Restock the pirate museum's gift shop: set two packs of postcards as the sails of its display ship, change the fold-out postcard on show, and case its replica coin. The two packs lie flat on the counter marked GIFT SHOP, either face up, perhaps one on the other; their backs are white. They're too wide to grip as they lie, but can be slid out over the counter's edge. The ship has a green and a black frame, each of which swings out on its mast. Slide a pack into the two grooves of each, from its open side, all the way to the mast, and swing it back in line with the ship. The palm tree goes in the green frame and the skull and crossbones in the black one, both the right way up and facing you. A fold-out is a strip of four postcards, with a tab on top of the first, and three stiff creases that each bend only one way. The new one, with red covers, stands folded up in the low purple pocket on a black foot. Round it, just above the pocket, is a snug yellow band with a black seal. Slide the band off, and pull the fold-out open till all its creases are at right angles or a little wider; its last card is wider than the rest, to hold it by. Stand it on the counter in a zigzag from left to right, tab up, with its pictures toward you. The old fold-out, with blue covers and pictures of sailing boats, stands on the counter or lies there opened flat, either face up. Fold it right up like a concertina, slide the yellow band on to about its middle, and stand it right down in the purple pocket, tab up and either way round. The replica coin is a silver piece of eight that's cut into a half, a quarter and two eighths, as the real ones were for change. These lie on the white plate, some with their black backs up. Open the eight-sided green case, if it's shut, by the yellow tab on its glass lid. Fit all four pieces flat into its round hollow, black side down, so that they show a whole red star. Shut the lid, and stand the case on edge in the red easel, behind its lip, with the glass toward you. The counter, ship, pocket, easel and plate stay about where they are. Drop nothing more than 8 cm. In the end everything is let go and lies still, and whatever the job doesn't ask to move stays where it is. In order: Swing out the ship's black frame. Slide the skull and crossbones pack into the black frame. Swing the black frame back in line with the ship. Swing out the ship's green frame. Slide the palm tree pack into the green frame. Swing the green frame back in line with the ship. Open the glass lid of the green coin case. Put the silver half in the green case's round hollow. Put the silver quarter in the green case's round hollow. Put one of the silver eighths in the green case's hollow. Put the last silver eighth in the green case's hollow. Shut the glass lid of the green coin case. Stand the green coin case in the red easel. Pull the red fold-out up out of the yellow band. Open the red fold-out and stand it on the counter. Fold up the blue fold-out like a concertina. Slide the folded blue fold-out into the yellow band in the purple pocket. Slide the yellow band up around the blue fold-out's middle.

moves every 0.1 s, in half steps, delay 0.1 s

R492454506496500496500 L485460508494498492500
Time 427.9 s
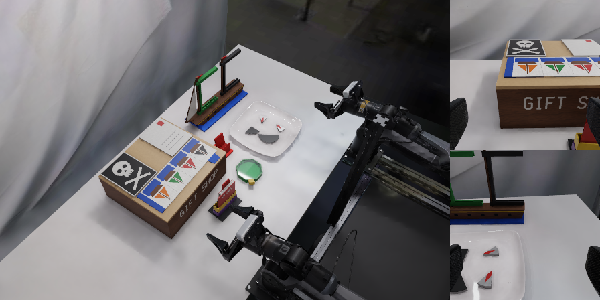C552 R586740495427525563566504575100 L493737371419517557557499582100

R482408514492502491500 L470422516488498484500
R469376526489502488500 L448396528483496480500
R459370533488502487500 L434396538485496478500
R454396537488502487500 L432424544485498481500
R455420538488502487500 L436448542486498482500
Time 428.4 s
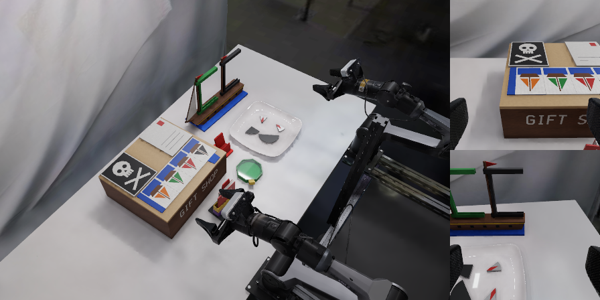C552 R581720499429533562567504574100 L485721376421531554556499583100

R455434538488502489500 L437464540486498485500
R468456527492500491500 L456476531491498489500
R465460530494500492500 L457482534492500491500
R455460535492500491500 L448484540491500489500
R447452544492502491500 L439482547489500488500
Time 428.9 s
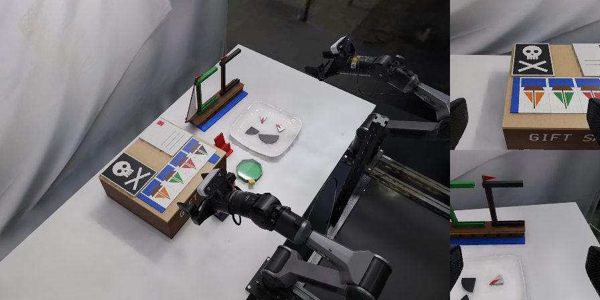C552 R573707505432541560567504574100 L474714382424542549554500584100

R459464533493502493500 L454486537491500492500
R457470536494502492491 L455494538491500492489
R449472543492500491491 L449502545491500489489
R439468550492500491500 L441498551491500489494
R454478537494500492500 L456500541493500493500
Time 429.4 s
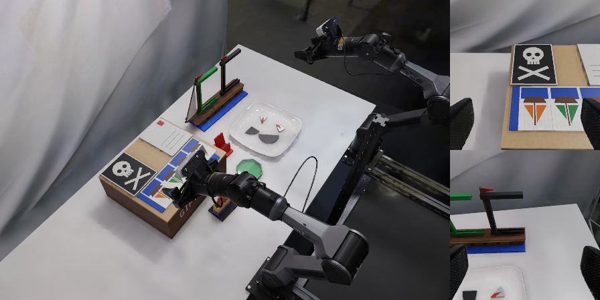C552 R563699514435548558568504573091 L462712391427551546554502584090

R451484537494500492485 L457508542493500493490
R444490544492502491485 L452510548493500493490
R433484550492502491493 L444514554491500492495
R450490538495500493500 L457510542493500493500
R450498541494500492485 L460516542493500493490
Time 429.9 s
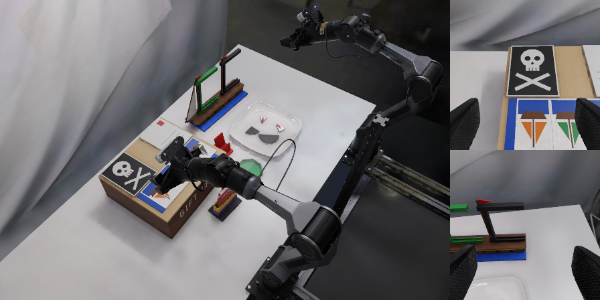C552 R551696523438555556569504572077 L452714400430558542554503584080

R443502546495500490485 L456522546493500493490
R432504552492500491493 L449528554491500492495
R450506538494502492500 L461522543493500493500
R448512537494500492485 L464526543493500493491
R441518542494500492485 L463530547491502495491
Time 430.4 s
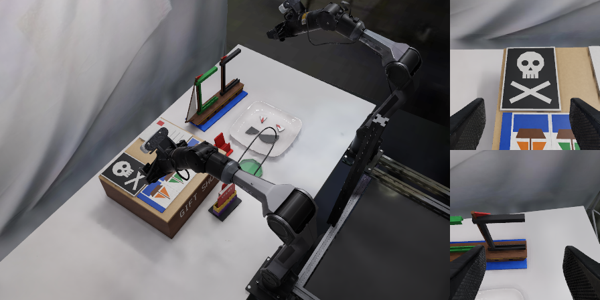C552 R540696532441561554569504572058 L443719408433564539554505584068

R433520550495502490493 L456538555491502495500
R450518535495502493500 L468530541493500496500
R452524535495502493485 L470534540494500495491
R447530538494500492485 L468538544494500495491
R439536545495500490493 L463544553491502495500
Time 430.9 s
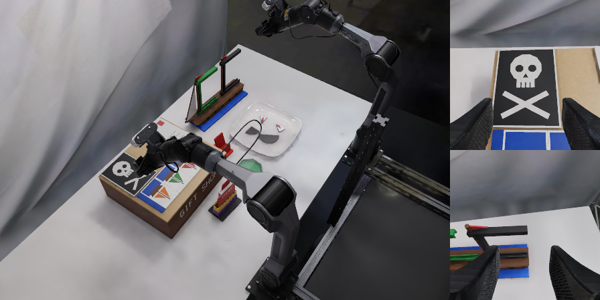C552 R528700540445566551570503571036 L435727417436568536554507584056

R454532534495500490500 L474536541493502496500
R455536529495500490486 L475540540493500496492
R451540531497502492486 L474544544493500496492
R444548536495502490493 L472554550491500495500
R458540529495502493500 L479542538493502496500
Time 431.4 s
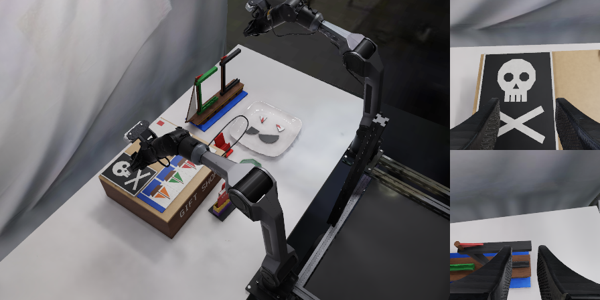C552 R517708548449571549570502571019 L428736426439572532554509583046

R462546528495502493489 L481544536493500496492
R459552528495502493489 L480550541493500496492
R452560530495502493500 L479560548493502496500
R466548520497500492500 L488546535493502496500
R471554517498500493493 L495524520
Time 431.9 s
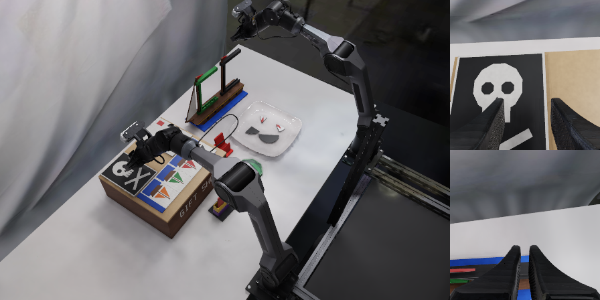C552 R508720554452575546571502570006 L424748433442576529555511583039

R473558519497500495493 L499504510
R473554519 L499494507
R492548509 L500496506
R510542498 L502498504
R530524481 L502500504
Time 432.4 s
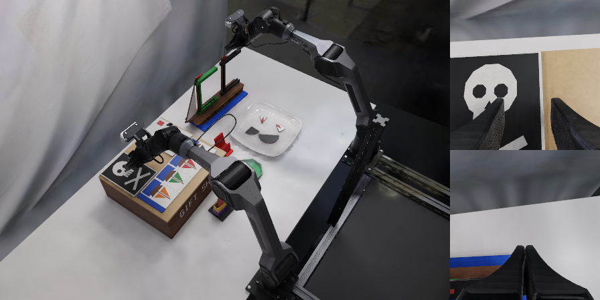C552 R505733556456579543571501571000 L423749435442577528555512582039

R545502468
R551500455
R551502446
R541504440
R532506432
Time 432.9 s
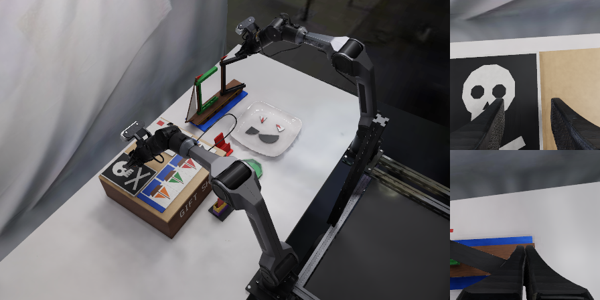C552 R514733548454577544571502570000 L423749435442577528556512582039

R520506427
R511508424
R502508429
R495508437
R493508451
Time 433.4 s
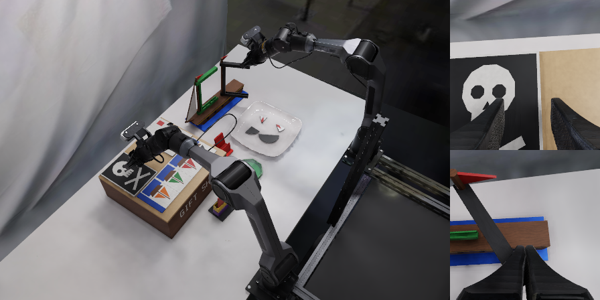C552 R517733534454576545571501570000 L423749435442577528556512582039

R495508461
R497508476
R501508487
R505494494
R505484497
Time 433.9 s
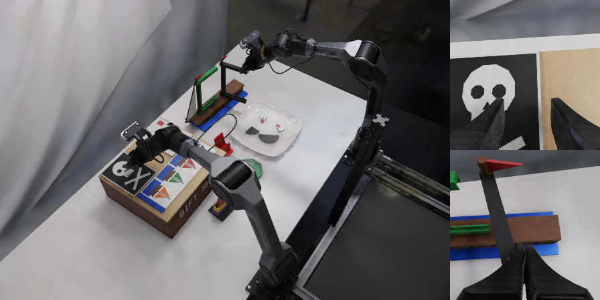C552 R516733529454576545571501570000 L423749435442577528556512582039

R507478498
R503472500
R500470500
R500470500
R501470501
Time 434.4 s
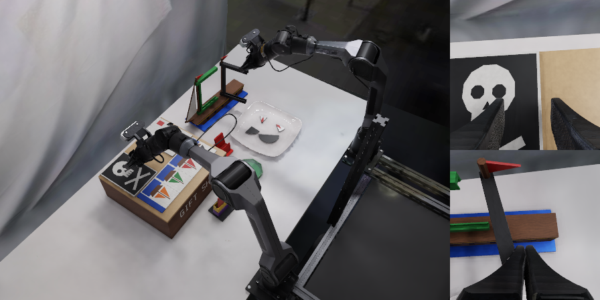C552 R517731528456578545571500570000 L423749435442577528556512582039

R503470503
R503474503
R503480503
R503486503
R502488504
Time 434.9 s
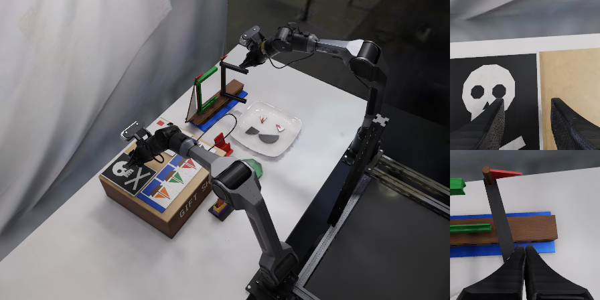C552 R517728528455578545571500571000 L423749435442577528556512582039

R502488504
R502488504
R501492501
hold
hold
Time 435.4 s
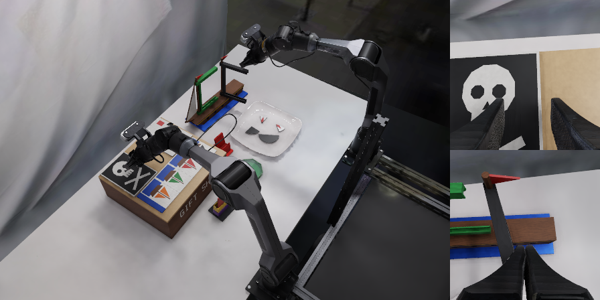C552 R517727529455577545571500571000 L423749435442577528556512582039

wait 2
R503476484489504509500 L499518501503500500500
R507450468477506520500 L497538503506498500500
R507454471481506518500 L497534503
R506450463477504523500 L499528501
R507448456473504524500 L497520500
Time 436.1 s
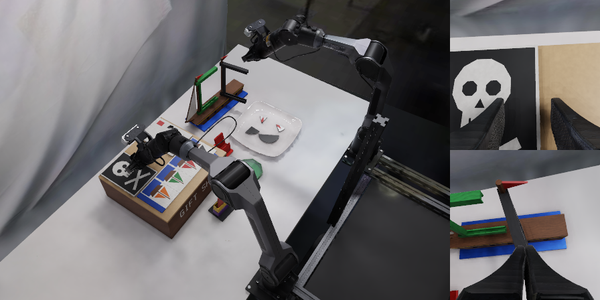C552 R518720525449577539572513568000 L423754435442577528555511583039

R505464464478502518500 L497510500
R505460456476500518500 L497514500
R506454449473500521500 L497518500
R505464459478500518500 L497516500
R503460452474498520500 L499510499
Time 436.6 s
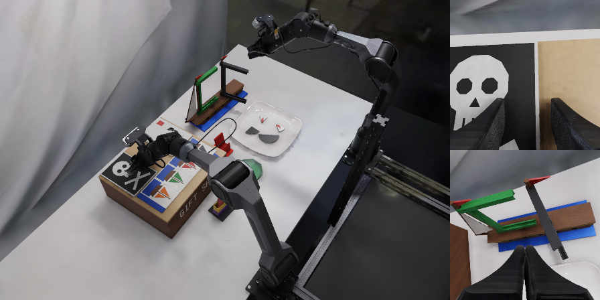C552 R520710517438574527570535562000 L423756435442576528555511583039

R502460443470496522500 L499508499
R503472452475496516500 L499508499
R504470445473494516500 L497508492
R505470437470494516500 L491508486
R504480450475494513500 L494508486
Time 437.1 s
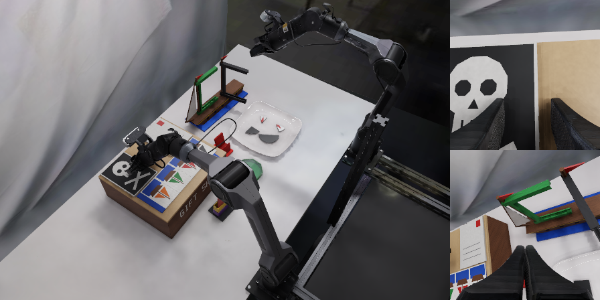C552 R520700507428568514562555555000 L423756436442576529555510583039

R504478442472492513500 L490508481
R505474435468490515500 L487508475
R504482447474492511500 L489508477
R505478443471490512514 L490508475
R505476435467488513507 L490508472
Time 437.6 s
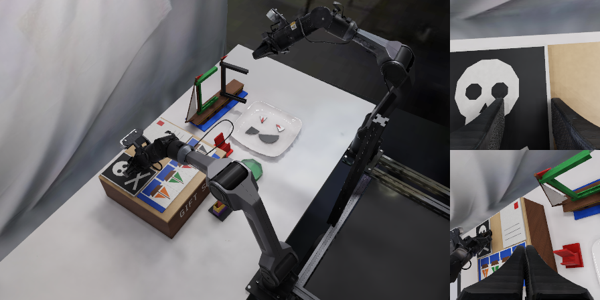C552 R522693495420560498553571546002 L421756434441575530555511582039

R504484450472490510500 L491508474
R504482445471490512500 L487508470
R505478437467488513505 L485508465
R509474427461484514509 L484508464
R510470423457482515507 L484508461
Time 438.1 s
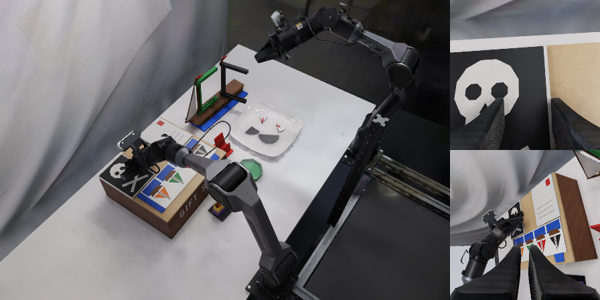C552 R523687484416550480542585533008 L419756431441575530556511582039

R510470426455482514507 L484508461
R509472430454482513505 L484508461
R509472436455482511507 L488508468
R509474439455482511505 L493508475
R510476444454482510507 L496508480
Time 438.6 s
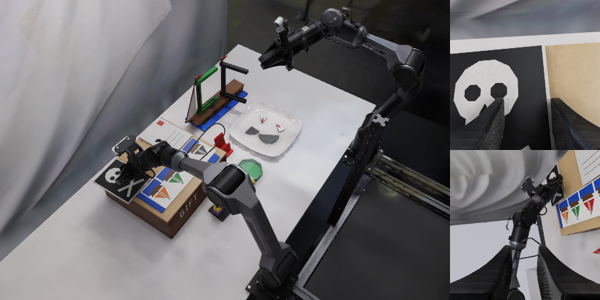C552 R525680470415531458530595509020 L416756427441575530556511582039

R510476447454484510505 L499508483
R506486463468488506500 L499502483
R503494479483492504500 L499496483
R502502489494496500500 L501482487
R500506492 L502466491
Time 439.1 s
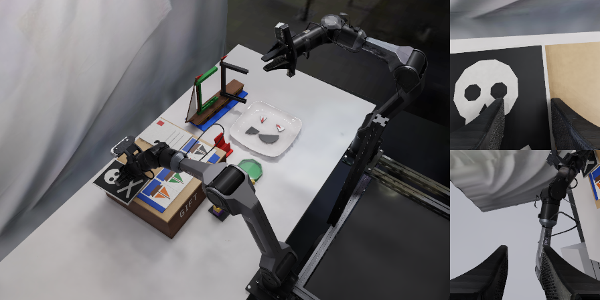C552 R526676465416516448524596490026 L416756426442575530556510582039

R501508493 L498440485495504506500
R498508493 L492414482492510515500
R498506496 L484412475486518525500
R500502497 L483422471482522532500
L485440465478524537500
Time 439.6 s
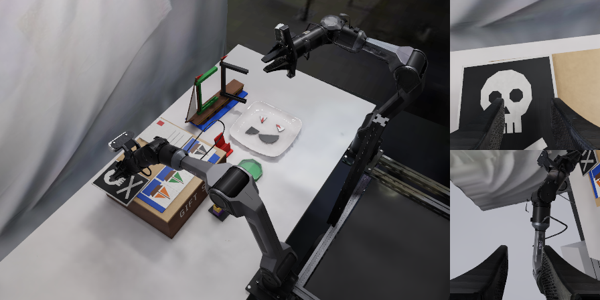C552 R526676464417516447525596490026 L415746423439574529559518578039

L488450460475526540500
L494456462475528540500
L498458466477530541500
L505462470478532539500
L511464472478534537500
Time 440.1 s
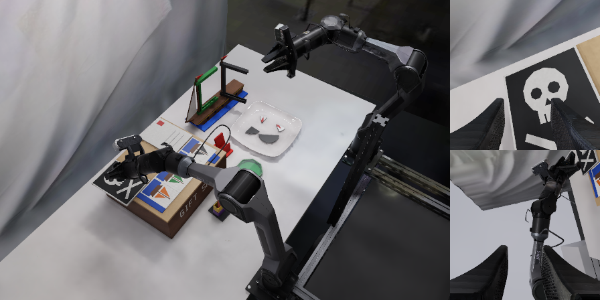C552 R526676464417516447525596490026 L414740415428563529565545561039

L514466472478536537500
L517468472479536535500
L517470469479536535500
L517470469479538535500
L518474468479538535500
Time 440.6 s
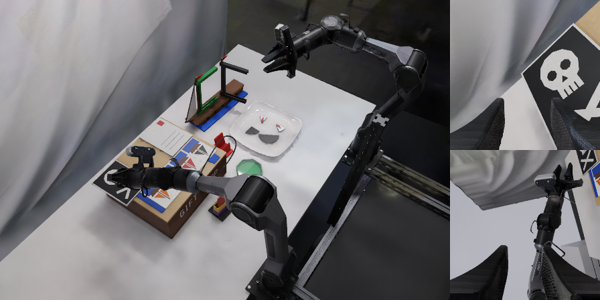C552 R526676464417516447525596490026 L418737407424553538564567537039

L518476468481540534500
L519482466481540534500
L519486466482540532500
L521498468483542531500
L522506469482542529500
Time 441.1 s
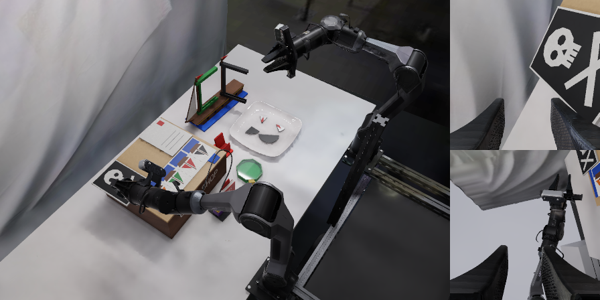C552 R526676464417516447525596490026 L421736399426543551555583510039

L526522477484542526500
L523532486487540523500
L519534493491534516500
L514534499494526513500
L511530502495520512500
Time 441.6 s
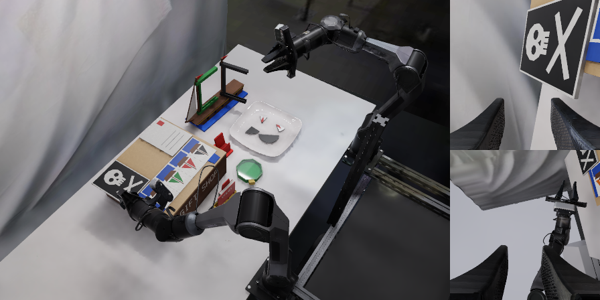C552 R526676464417516447525596489026 L425742393434539565542590489039

L509526502496518510500
L506520503499514507500
L504516501500512506500
L506516503500510506500
L506516503499510507500
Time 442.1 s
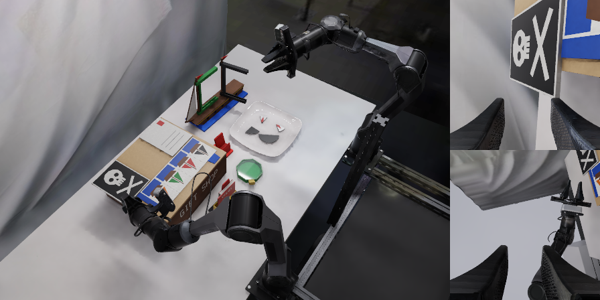C552 R526676464417516447525596489026 L427747393439537570536592482039

L506518503499510507500
L504512501500508506500
L503506503
hold
L503498503
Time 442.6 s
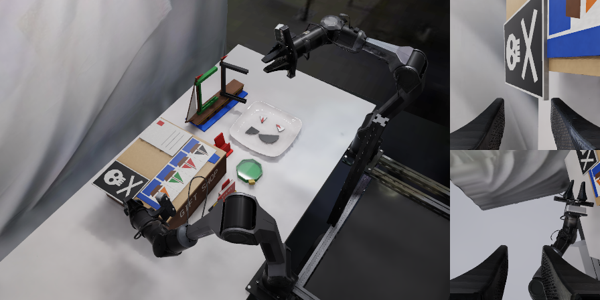C552 R526676464417516447525596489026 L427750393441536573531593479039

hold
hold
hold
hold
hold
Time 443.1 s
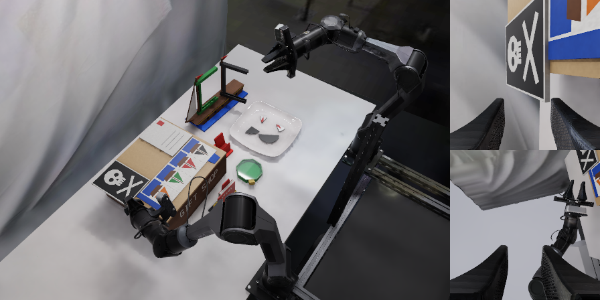C552 R526676464417516447525596489026 L428749393442535573531593480039

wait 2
L490528505501506496500
L481558510504512493500
L482548508503510494500
L488526508501508499500
L489506509
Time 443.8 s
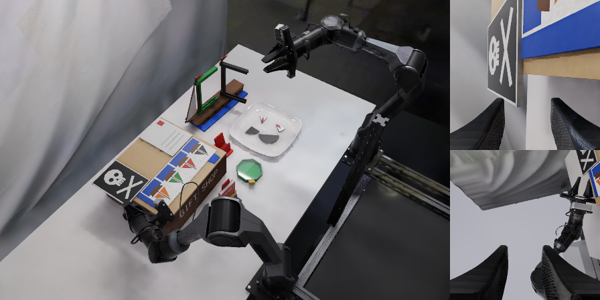C552 R526676464417516447525596489026 L426758394447537576535592480039

L484496521
L478494531
L474492538
L471494541
L476496527
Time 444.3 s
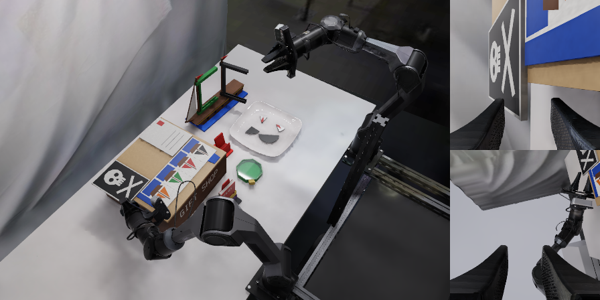C552 R526676464417516447525596489026 L423758399448535578533592480039

L484496512
L488486505500496497485
L486476504500496497485
L486466506500496500489
L488458508499498501495
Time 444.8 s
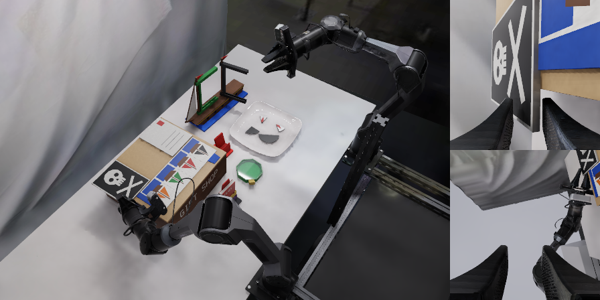C552 R526676464417516447525596489026 L421757401448536578535592481024

L491452508497500503494
L489450509
L491446510499500504495
L491448510
L492450509
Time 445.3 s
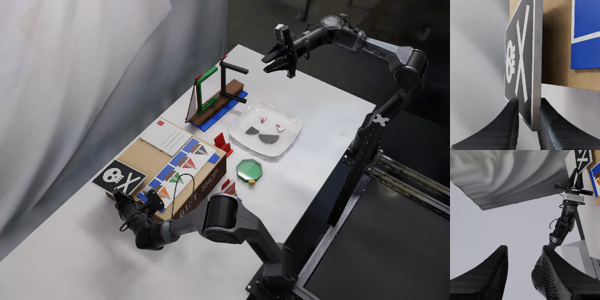C552 R526676464417516447525596489026 L419751401448536577535592480015

L491454508
L492464506499498501486
L493474505499498501486
L495480503499498501493
L499498501497498500495
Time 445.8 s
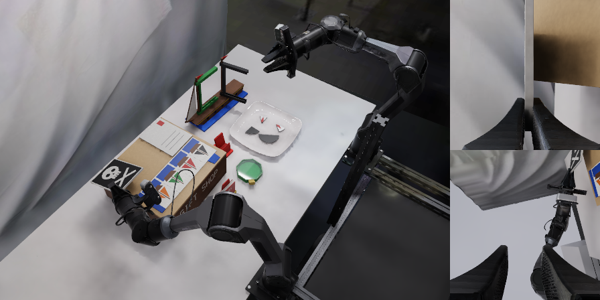C552 R526676464417516447525596489026 L418745402448534578533593481006

L500498500497498500495
L500498500497498500495
hold
hold
L500486500
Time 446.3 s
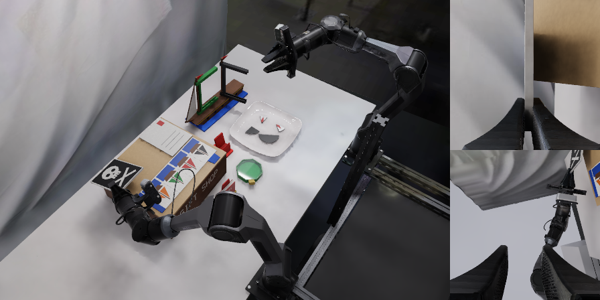C552 R526676464417516447525596489026 L418744403447535577533592480006

L499472499
L506444503501502499495
L512416508
L534412522507510504495
L552418535512518505495
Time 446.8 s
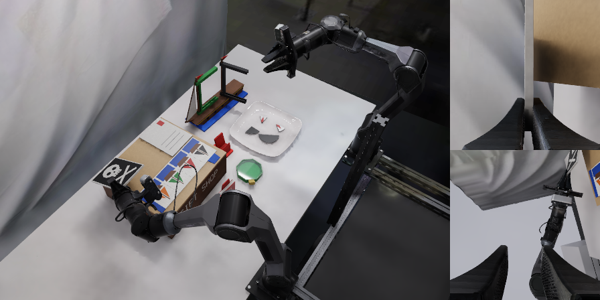C552 R526676464417516447525596489026 L420739403449538577536591479006

L566432543513522504495
L554452535511520502495
L559456536511520502495
L566454540511522502495
L576448547514524502495
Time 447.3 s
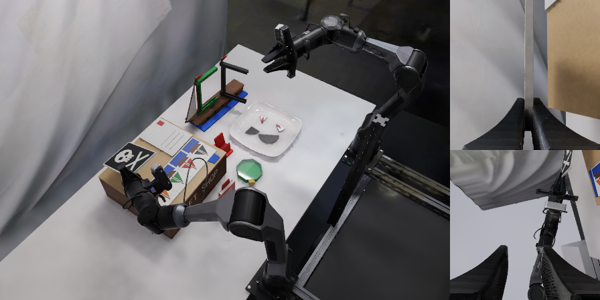C552 R526676464417516447525596489026 L430730408456535583533592479006

L560454538511520502495
L560454538513522501495
L566452540513522501495
L578448545516524501495
L563456535513520501495
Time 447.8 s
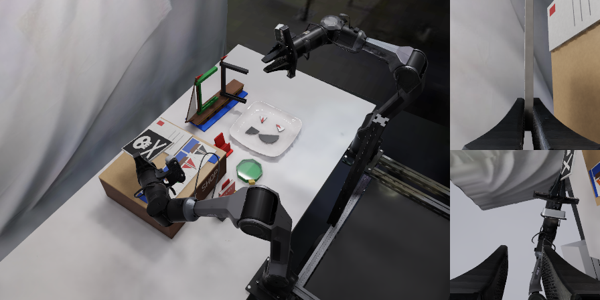C552 R526676464417516447525596489026 L442724416467531589531593479006

L563454535513520501495
L566452537514522502495
L577448542516526501495
L563456535513520501495
L564454533514520499495
